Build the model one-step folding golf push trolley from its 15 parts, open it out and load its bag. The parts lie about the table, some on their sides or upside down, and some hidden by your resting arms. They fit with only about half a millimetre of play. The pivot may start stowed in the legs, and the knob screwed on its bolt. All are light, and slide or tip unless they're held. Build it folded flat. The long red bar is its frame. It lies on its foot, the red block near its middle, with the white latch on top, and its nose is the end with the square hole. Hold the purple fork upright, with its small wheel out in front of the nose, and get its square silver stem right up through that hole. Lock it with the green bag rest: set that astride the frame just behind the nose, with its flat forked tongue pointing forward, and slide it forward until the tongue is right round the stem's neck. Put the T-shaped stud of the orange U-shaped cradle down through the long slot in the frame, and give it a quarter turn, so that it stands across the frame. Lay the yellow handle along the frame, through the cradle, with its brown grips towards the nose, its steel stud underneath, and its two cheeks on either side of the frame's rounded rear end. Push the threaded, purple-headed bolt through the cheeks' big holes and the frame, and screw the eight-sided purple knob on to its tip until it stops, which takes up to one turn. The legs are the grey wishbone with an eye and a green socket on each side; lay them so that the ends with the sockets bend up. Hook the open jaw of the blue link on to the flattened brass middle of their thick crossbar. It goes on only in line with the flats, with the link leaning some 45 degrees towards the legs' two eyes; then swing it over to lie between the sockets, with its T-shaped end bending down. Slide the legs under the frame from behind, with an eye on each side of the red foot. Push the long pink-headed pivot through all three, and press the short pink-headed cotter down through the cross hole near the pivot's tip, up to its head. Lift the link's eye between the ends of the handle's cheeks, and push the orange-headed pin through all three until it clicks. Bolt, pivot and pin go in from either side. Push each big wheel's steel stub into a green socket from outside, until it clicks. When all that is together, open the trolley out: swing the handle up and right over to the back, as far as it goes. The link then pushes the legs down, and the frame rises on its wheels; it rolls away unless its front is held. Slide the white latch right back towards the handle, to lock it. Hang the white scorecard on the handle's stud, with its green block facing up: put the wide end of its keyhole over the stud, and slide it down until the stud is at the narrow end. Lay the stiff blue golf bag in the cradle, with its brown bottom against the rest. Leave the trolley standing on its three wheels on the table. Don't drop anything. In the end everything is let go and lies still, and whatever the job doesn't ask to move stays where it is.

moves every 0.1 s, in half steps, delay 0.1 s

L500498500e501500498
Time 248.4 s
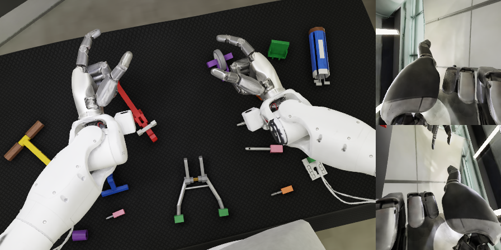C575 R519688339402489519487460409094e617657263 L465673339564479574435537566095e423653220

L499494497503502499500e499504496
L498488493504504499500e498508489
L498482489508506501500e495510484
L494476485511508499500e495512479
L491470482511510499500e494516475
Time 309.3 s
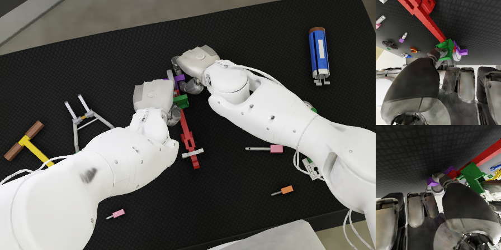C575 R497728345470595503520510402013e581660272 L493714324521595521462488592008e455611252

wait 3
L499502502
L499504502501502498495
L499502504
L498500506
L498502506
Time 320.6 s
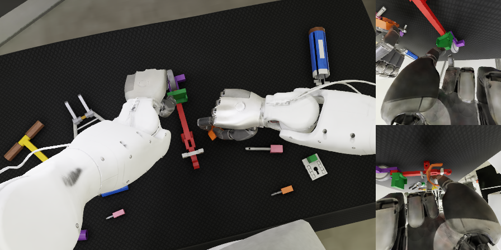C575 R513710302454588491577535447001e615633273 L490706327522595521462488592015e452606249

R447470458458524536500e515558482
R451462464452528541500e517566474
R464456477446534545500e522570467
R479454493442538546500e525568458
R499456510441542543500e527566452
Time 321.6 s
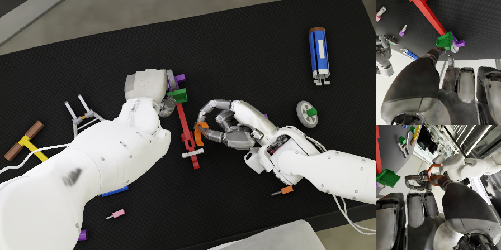C575 R512691306401511496502483401001e627662251 L490706327522595521462488592015e452606249

R565510533463534521500e523518451
R559512527469526517500e520512460
R545512518477518511500e514506471
R526508509487510506500e508504484
R509504503497504503500e502502494
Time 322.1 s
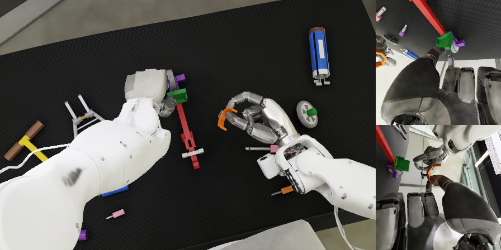C575 R526693312401499517485459410001e632665242 L490706327522595521462488592015e452606249

hold
hold
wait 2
L508494496498502499500e497496497
L532478486493508496500e490488492
L560452472487516494500e480476485
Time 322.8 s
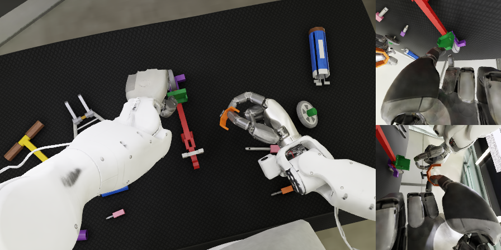C575 R526693312402499517485459410001e632666241 L494704326524595518464492593015e450604248

L580426458484524492500e472466476
L587404450484530492500e468462470
L585388443489534496500e466462465
L572384438494536500500e468464464
L554394442497532503500e471468467
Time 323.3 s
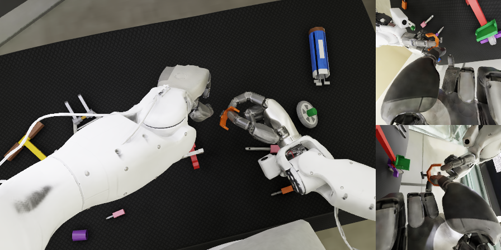C575 R526693312402499517485459410001e632666241 L516678311530595497493505600015e444596241

L537416454501526504500e478478473
L519450470501514503500e487486483
L506482489e496494494
hold
hold
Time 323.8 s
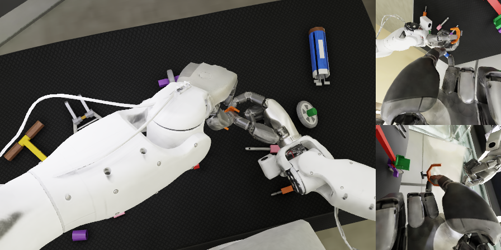C575 R526693312402499517485459410001e632666241 L521667304528596494505505600015e440592237

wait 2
L501502498499502502500e499502502
L507508492501508503500e499510504
L513516487503514503500e497520509
L519524481502518507500e495532513
L523528476504522508500e494540517
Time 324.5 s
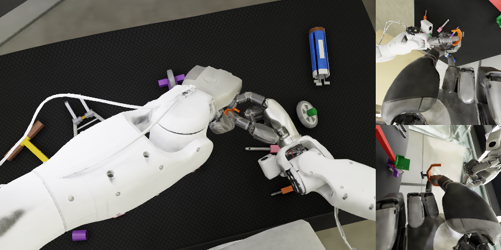C575 R526693312402499517485459410001e632666241 L524670302524597493514504599015e439596238

L526530475506526508500e492548516
L526532475507528509500e490556516
L525532477511528510500e491562514
L522528480513526511500e490568511
L518526485516524510500e491572507
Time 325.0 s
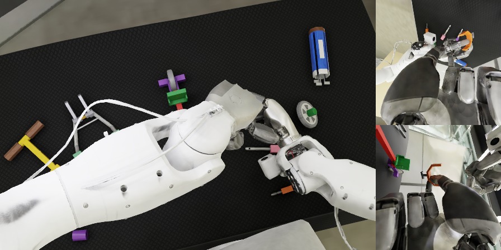C575 R526693312402499517485459410001e632666241 L530677296513599498538497592015e437611242

L513524492518522508500e490572503
L508520501520518509500e492574499
L502516507522512510500e495574496
L496514511522506510500e494572492
L490510518521502512500e496568488
